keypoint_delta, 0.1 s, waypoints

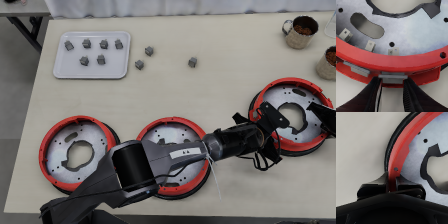R 394 797 258, 1 100 -3, -74 3 67, 9. L 213 795 251, 40 86 31, 60 0 -80, 23. Camera 853, -6 92 39, 100 7 0

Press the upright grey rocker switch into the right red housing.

R499506501490500506504499495 L499502501500497507509497498
